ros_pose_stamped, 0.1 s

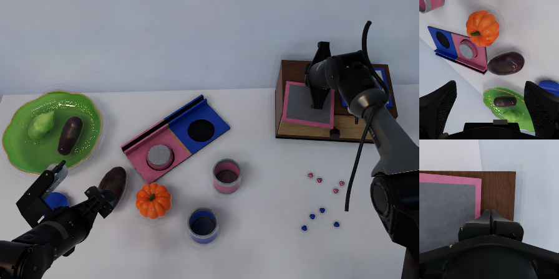R 565 -226 144, 57 4 -82, 82 -11 56, 0. L 239 228 180, 59 -18 -78, -47 71 -52, 84. Camera 3 2 855, 49 1 -87, -1 -100 -2
right_pose: {position: {x: 0.5649, y: -0.2264, z: 0.1438}, orientation: {x: 0.706, y: 0.642, z: 0.235, w: 0.183}}
right_gripper: {position: 0.0000}
left_pose: {position: {x: 0.2388, y: 0.2284, z: 0.1797}, orientation: {x: -0.323, y: 0.887, z: -0.198, w: 0.262}}
left_gripper: {position: 0.0835}

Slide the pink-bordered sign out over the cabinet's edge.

right_pose: {position: {x: 0.5770, y: -0.2321, z: 0.1668}, orientation: {x: 0.707, y: 0.635, z: 0.247, w: 0.189}}
left_pose: {position: {x: 0.2758, y: 0.1548, z: 0.1861}, orientation: {x: -0.308, y: 0.874, z: -0.282, w: 0.248}}
left_gripper: {position: 0.0668}
